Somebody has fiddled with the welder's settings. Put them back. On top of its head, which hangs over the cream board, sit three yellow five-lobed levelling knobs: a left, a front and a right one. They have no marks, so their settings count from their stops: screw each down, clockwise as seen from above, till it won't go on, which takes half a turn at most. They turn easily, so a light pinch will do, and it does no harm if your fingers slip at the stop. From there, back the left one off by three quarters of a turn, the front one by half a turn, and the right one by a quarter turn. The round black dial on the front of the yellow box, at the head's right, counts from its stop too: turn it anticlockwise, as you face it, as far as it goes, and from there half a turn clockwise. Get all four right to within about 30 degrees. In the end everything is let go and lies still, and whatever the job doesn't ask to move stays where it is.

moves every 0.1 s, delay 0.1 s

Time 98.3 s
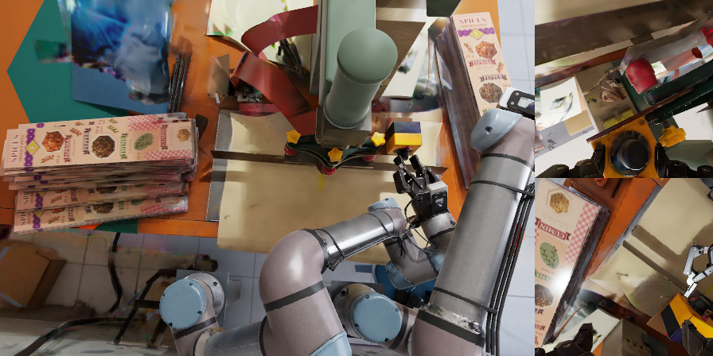C576 R621706333481594529416500446088 L582740327473520594412454485052

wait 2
L500499501
L499499502
L499498503500500500490
L499498504500500500490
L499499504500500500486
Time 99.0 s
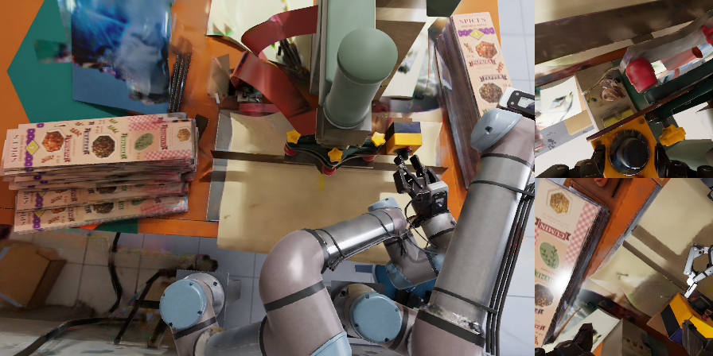C576 R621706333481594529416500446088 L582740327474520594412454485052

L499499503500500500487
L499500502500500499494
L499501501500500499494
hold
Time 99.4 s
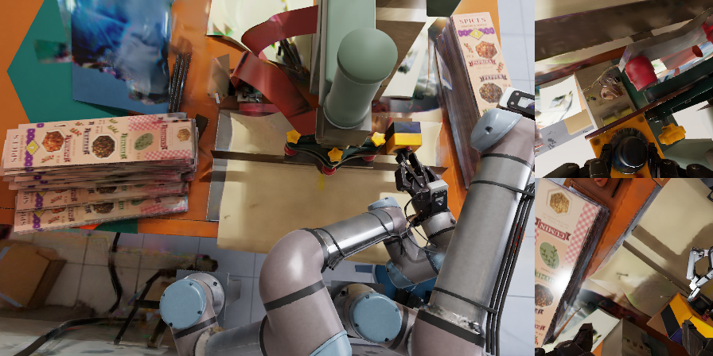C576 R621706333481594529416500446088 L582739328474520594412455485039

hold
L499501501500500500495
L499501501500500500495
L499501501499500500495
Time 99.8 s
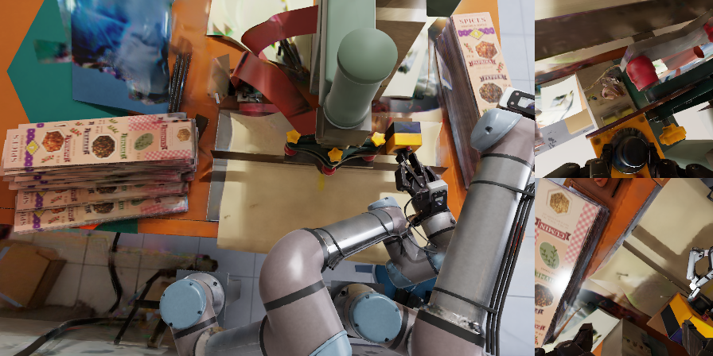C576 R621706333481594529416500446088 L582739328474520595412455485038

hold
hold
hold
hold
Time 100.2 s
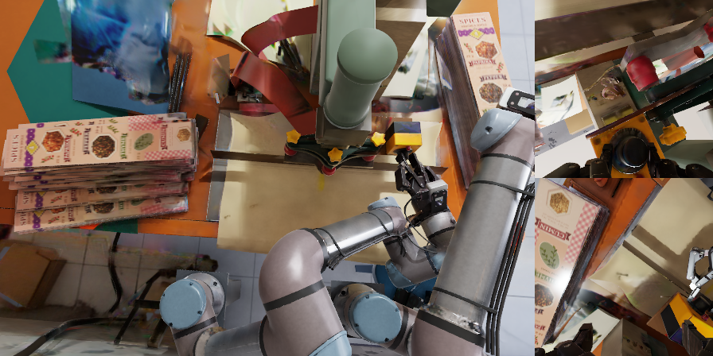C576 R621706333481594529416500446088 L582739328474520594412455486038

hold
hold
L499501501500499496490
L499500500500499491490
L498500500499499474490
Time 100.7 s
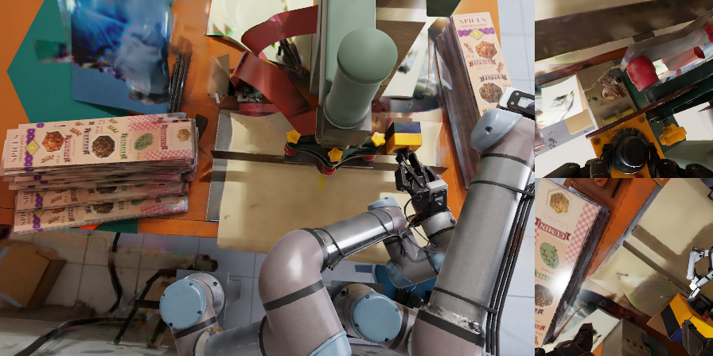C576 R621706333481594529416500446088 L582739328474521594411457485038

L498500500498500459490
L498500500498500447490
L498500499498500439490
L497500500497500435490
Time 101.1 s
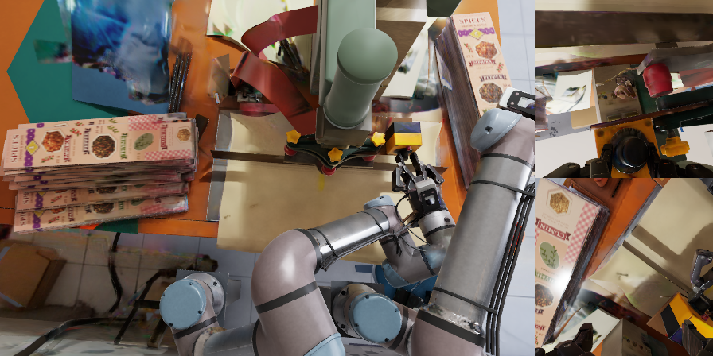C576 R621706333481594529416500446088 L582739328483529594402490486038

L497500500497500433490
L497501500497500432490
L498501500497500432490
L498501500497500436490
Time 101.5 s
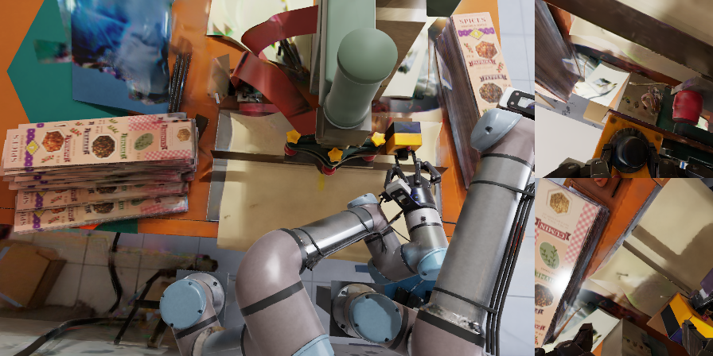C576 R621706333481594529416500446088 L581739328502535594412544485037

L498501500498500440490
L499501500498501452490
L499501500498501463490
L499500500499500476490
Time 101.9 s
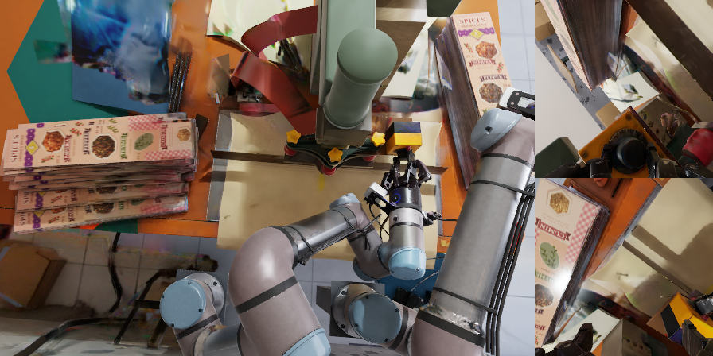C576 R621706333481594529416500446088 L581739328517533593438577484037

L500500500500500500490
hold
L500500500500500504490
L505498500500500505490
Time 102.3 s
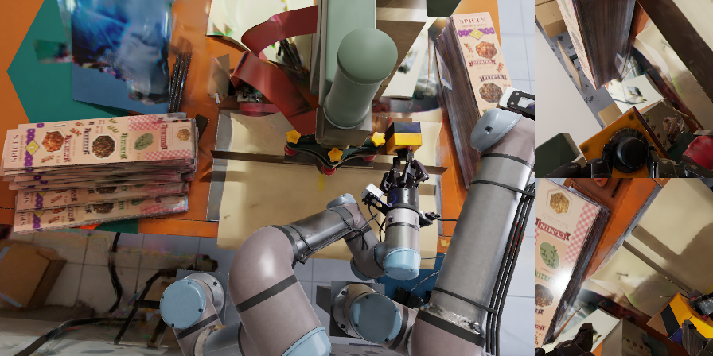C576 R621706333481594529416500446088 L581739328518532593441579484036

L504497500500500503490
L504497499
L503497498
L503497497
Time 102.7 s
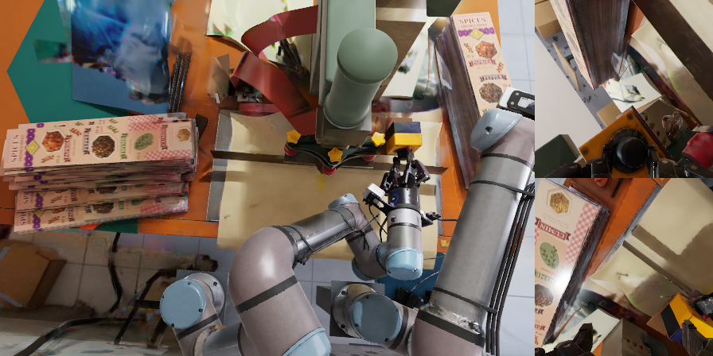C576 R621706333481594529416500446088 L581739328517533593438577484036

L502497497
L502497497
L502497497500501500527
L502497497500501500527
L502497497500501500527
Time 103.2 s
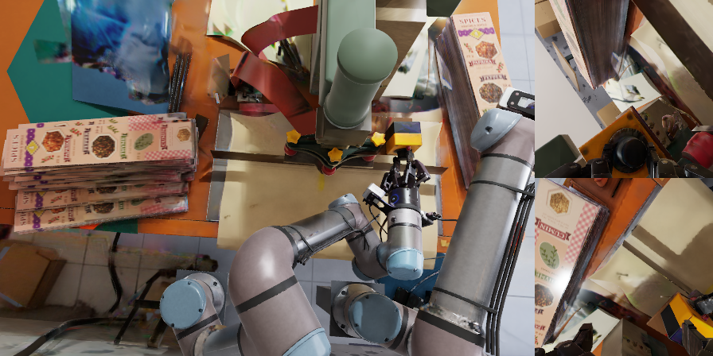C576 R621706333481594529416500446088 L581739327517533593438577484036

L502497497500501500527
L501498498500500500513
L501498498
L501499498
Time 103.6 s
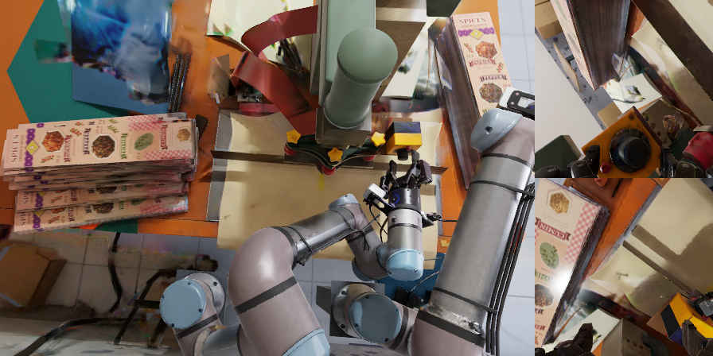C576 R621706333481594529416500446088 L581739327517533593438577484063

hold
hold
hold
hold
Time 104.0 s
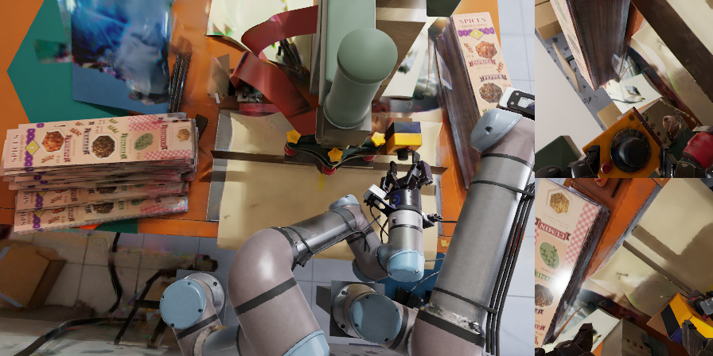C576 R621706333481594529416500446088 L582738326517533593438577484062

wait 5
L499502502499500490490
L498503503499500480490
L497505505498501460490
L496507505498501445490
L496506504497501432500
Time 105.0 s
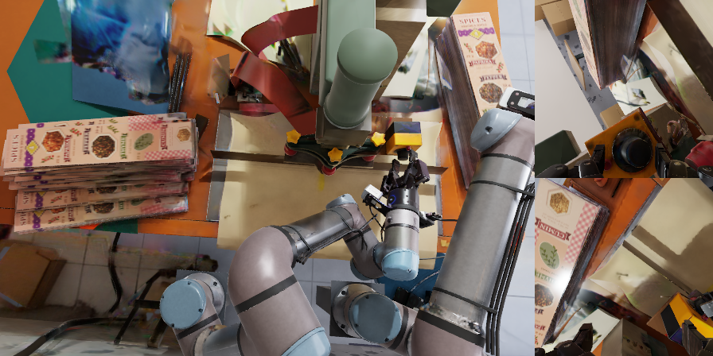C576 R621706333481594529416500446088 L581739327524529593456588484052

L497505502497501425500
L497504501497501421500
L497504500497501419500
L498504499497501418500
